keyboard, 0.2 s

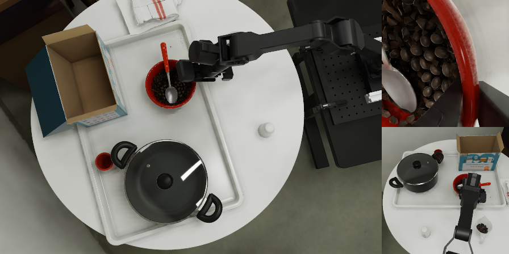R 3 1059 314, -51 86 -11, 84 52 17, 6. Camera 1138, -1 99 15, 100 1 0

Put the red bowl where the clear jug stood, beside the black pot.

> d9 r1 s19 q12 x6
